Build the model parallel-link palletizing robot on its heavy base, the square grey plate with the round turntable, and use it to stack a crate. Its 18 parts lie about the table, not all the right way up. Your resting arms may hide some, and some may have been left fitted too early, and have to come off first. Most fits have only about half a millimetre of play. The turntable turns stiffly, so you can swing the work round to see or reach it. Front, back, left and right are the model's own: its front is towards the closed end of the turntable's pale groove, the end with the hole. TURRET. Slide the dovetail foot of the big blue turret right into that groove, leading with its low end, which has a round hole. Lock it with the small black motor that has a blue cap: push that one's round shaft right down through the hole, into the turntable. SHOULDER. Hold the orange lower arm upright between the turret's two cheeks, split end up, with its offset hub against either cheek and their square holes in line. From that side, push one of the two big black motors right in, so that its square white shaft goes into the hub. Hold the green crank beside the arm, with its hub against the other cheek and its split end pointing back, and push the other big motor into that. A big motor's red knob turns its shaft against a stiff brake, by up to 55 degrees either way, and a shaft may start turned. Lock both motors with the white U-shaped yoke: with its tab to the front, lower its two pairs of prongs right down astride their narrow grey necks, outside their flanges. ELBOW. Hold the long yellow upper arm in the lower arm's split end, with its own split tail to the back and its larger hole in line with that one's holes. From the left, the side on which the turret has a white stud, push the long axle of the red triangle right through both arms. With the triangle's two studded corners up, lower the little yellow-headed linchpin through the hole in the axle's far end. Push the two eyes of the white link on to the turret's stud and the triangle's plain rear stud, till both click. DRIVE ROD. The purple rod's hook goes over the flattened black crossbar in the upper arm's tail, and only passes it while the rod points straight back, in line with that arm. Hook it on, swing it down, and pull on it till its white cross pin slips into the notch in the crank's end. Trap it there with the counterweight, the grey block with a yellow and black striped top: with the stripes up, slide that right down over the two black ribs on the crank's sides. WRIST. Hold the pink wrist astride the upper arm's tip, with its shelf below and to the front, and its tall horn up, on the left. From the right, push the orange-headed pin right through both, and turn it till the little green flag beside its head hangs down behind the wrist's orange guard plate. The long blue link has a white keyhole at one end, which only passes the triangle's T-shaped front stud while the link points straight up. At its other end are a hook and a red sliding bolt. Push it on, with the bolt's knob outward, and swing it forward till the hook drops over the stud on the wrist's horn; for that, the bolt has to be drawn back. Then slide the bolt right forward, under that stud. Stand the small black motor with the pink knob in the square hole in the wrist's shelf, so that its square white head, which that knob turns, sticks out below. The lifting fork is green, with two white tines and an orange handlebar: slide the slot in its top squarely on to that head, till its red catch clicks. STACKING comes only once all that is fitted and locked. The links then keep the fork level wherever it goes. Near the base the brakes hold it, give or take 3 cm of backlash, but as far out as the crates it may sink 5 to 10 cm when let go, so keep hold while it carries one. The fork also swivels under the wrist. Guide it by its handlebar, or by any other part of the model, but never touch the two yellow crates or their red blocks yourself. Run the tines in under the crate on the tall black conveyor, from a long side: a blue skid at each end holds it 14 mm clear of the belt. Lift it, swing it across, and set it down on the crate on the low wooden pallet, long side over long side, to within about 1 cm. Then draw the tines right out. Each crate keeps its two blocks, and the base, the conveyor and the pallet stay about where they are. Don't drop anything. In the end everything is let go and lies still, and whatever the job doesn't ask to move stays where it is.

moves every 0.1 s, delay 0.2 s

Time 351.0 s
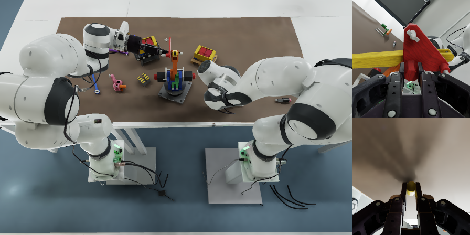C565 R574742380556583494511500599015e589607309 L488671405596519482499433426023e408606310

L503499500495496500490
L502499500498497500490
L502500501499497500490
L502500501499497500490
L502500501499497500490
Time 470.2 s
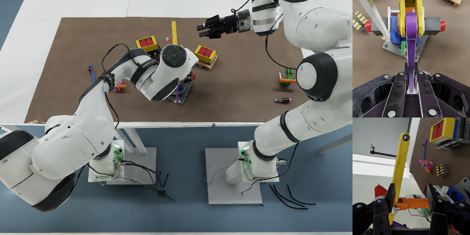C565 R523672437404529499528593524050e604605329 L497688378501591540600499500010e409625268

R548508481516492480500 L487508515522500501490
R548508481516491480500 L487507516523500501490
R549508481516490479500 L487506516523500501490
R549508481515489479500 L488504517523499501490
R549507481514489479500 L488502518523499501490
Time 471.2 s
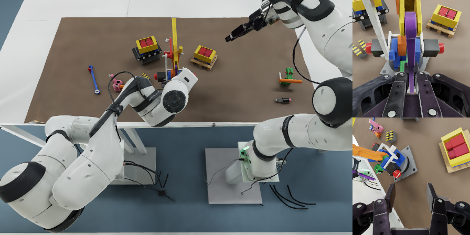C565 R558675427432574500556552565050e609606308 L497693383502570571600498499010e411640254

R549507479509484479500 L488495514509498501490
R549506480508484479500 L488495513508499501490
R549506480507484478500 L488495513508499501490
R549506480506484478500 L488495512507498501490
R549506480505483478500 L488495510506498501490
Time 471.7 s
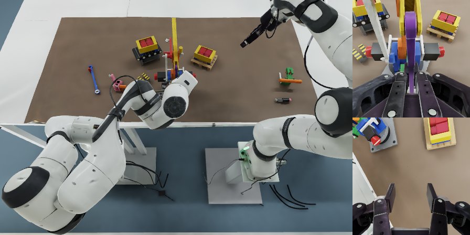C565 R575677422453588500553528580050e610607302 L497693384502566575600498499010e412644252

R550506480504483478500 L491496507504498501490
R548505480503483479500 L494497503
R536504483502488484500 L497500500
R531504485501489486500 L499502498
R529504486501490487500 L500503498
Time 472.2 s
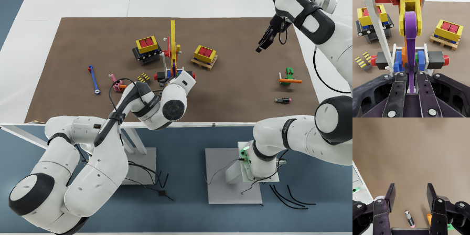C565 R592678418477597500541510591050e609608297 L494691388500560580600499501010e413648250

R528504487500491487500 L500504497
R525504487500492488500 L500504498
R520503488500494491500 L500503498
R518502489499495492500 L500503498
R517502490499496492500 L500503498
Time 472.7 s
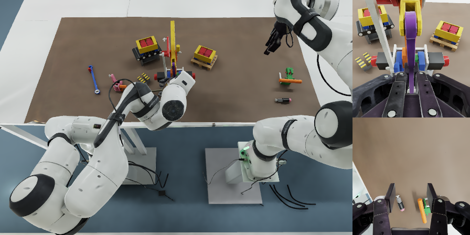C565 R600679415489599500531503595050e609609294 L494691388500560580600499501010e413649250

R517502490499496492500 L500502498
R517502490499495492500 L501502498
R517502490499495492500 L501501498
R515501490499496493500 L501501498
R512501491499497494500 L501501498
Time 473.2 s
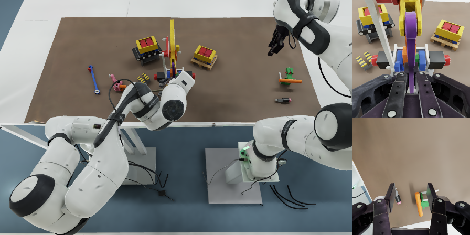C565 R604679414494600500527501596050e608609293 L494691388499561579600499502010e413649250

R510500491499498495500 L501501498
R509500492499499496500 L502501498
R509501492499499496500 L502501499
R508501492499499496500 L502501499
R508501493499499496500 L502501499
R506500494499499497500 L502501500
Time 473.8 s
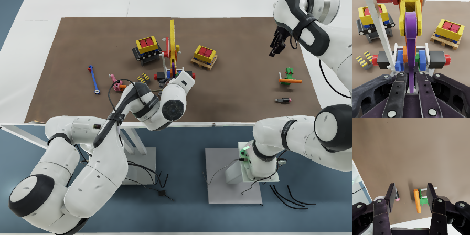C565 R606679413497600500525500597050e608609292 L494691387499561579600499501010e413649250

R504500496 L502501500
R502500498
hold
hold
hold
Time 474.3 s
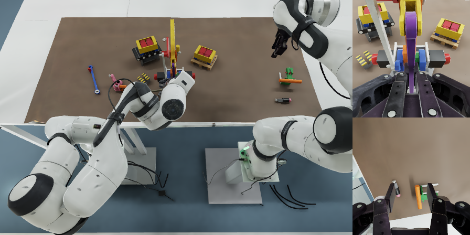C565 R608679412500600500524500597050e608610291 L494692387500562579600499501010e413648250

hold
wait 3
L500499501502500500490
L499498502
L499498502503500501490
L498499503504500501490
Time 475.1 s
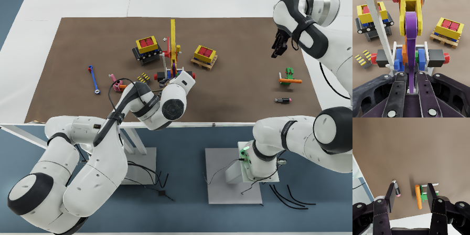C565 R608679411500600500524500597050e608610291 L494692387500562578600499501010e413648250

L498499503504500501490
L498499503504499501490
L497499503504499501490
L496499504505499501490
L496499504505499501490
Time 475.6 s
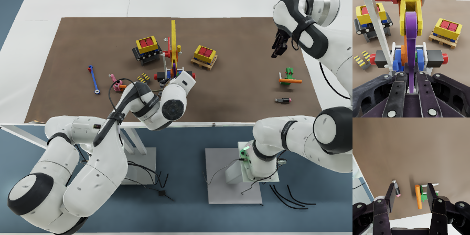C565 R608679411500600499524500597050e608610291 L495692387501562579600499500010e413648250

L495498504504498501490
L494496504504498500490
L495494504504498500490
L496494503503498500490
L498495502
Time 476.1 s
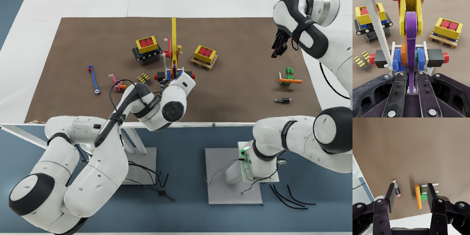C565 R608679411500600499524500597050e608610291 L495693387500561580600500500010e413649250

L499497501
hold
hold
hold
hold
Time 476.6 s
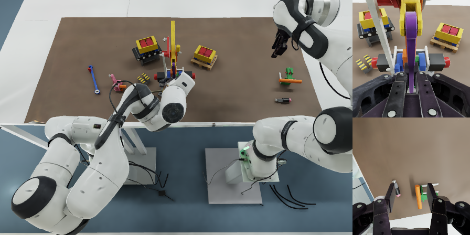C565 R608679411500600499524500597050e608610291 L494691388500558581600500501010e413651249

hold
hold
hold
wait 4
L501501499
L502502498
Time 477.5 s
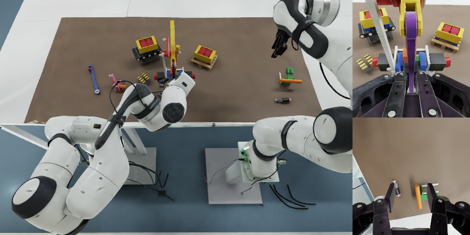C565 R608679411500600499524500597050e608610291 L494691388499558581600500501010e413651249

L502503497
L502503497
L502503497
L502503497
L502503497
L502503497
L502503498
L501502498
L501501498
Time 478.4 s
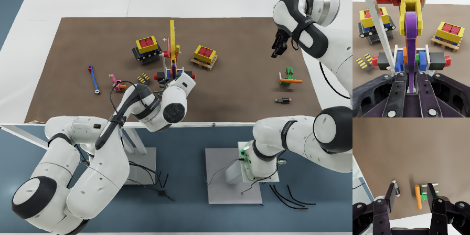C565 R608679412500600499524501597050e608610291 L494692388499558581600500502010e413651249

hold
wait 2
L501500499500501499490
L500499500502501500490
L499499501
L499499502503501501490
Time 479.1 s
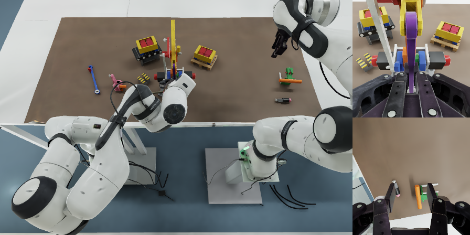C565 R608679412500600499524501597050e608610291 L494692387499558581600500501010e413651249

L499499503503501500490
L499499504504501500490
L499498505505501499490
L498497505505500499490
L497497506505500500490
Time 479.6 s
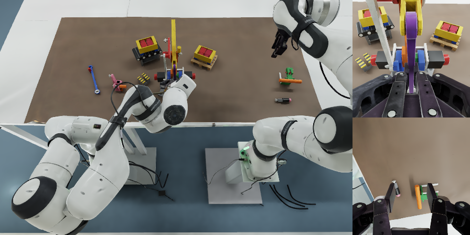C565 R608679412500600499524501597050e608610291 L495692387499558581600500501010e413651249

L496496506505500501490
L495495507506500501490
L495495507506500501490
L495495506506500500490
L496495506506499500490
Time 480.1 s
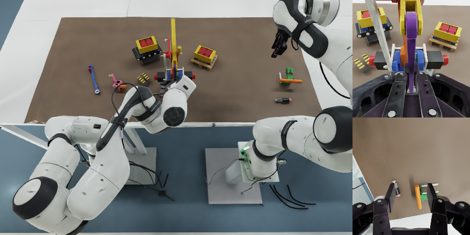C565 R607679412500600499524501597050e608610291 L495693387500557583600500500010e413652248

L496495506506499500490
L496496506505499501490
L496496506504499501490
L497496507504499500490
L498497506
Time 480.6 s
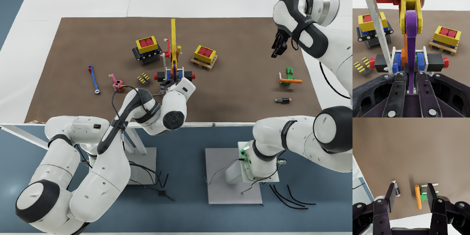C565 R607679412500600499524501597050e608610291 L495692388500552585600500500010e413655247

L499499505
L500499504
L500499503
L500499503
L500500503
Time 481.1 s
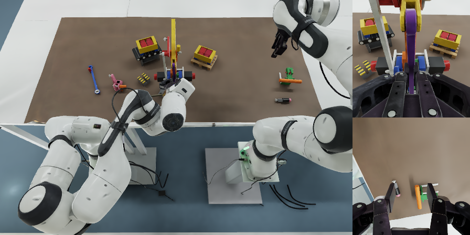C565 R607679412500600499524501597050e608610291 L494692389500550587600500500010e413657246

L500500500
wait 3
L500500499
L500499498498500501490
L499499498
L499499499498500502490
L499499499
L499499499499500503490
L499499499499500503490
L499499499
L501499497
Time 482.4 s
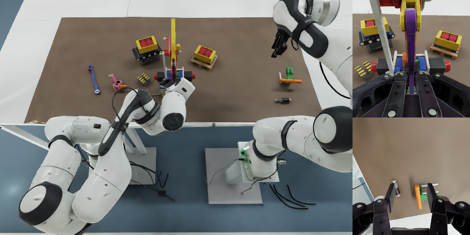C565 R608679412500600499524501597050e608610291 L494691389499549587600500500010e414657246

L501500498
L501500498
L501501498
L501501498
L501501499
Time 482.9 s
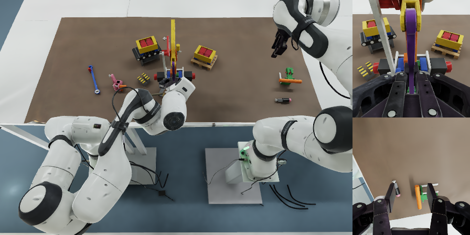C565 R607679412500600499524501597050e608610291 L493691389498550587600502501010e414657246

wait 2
L501501500
L501502500501501500490
L502502500
L502502501502501500490
L502502501
L502502501503501500490
L502502502503501500490
L502502502504501500490
L501501503504500499490
L499500503504500499490
L499498503504499498490
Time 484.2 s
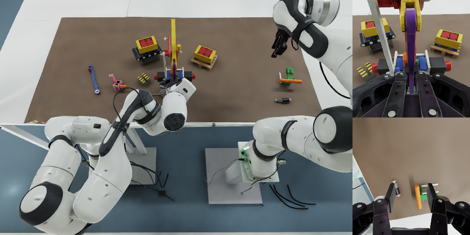C565 R607679412500600499524501597050e608610291 L494692389499549587600503499010e414657246

L498498502504499498490
L498499502503499499490
L499499502
L499500502502499499490
hold
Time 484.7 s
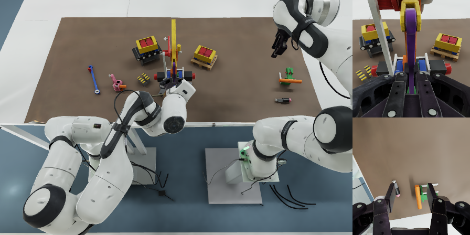C565 R607679412500600499524501597050e608610291 L494691390499545589600502500010e415660245

hold
L500501501501500500490
hold
hold
hold
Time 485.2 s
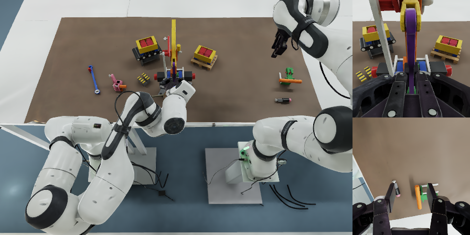C565 R607679412500600499524501597050e608610291 L494691390499543590600502500010e415661245

hold
hold
L500500501501500500518
L500500501501500500518
L500500501501500500518
L501500500500500500509
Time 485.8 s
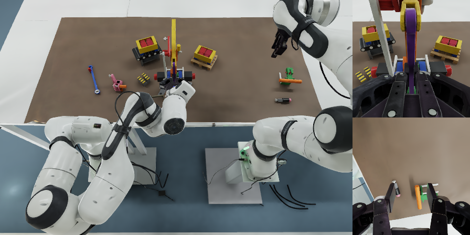C565 R607679412500600499524501597050e608610291 L494691390499543590600502500014e415662245

L503499497
L504499496
L504500495
L504500495
L504500496
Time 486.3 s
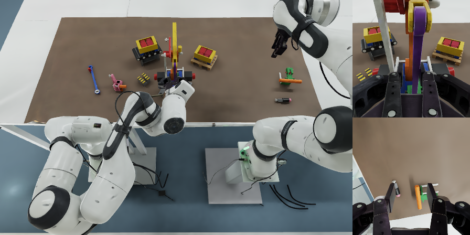C565 R607679412500600499524501597050e608610291 L493691392498542591600502501028e416662245

L502500496
L501501497
L500498490
L500496484
L500492477
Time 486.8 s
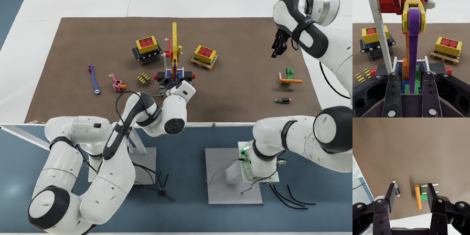C565 R607679412500600499524501597050e608610291 L494691391499542591600502500028e415662245

L499488473
L494480469499501503500
L489475468498501505500
L479469471495504512500
L471466476493508519500
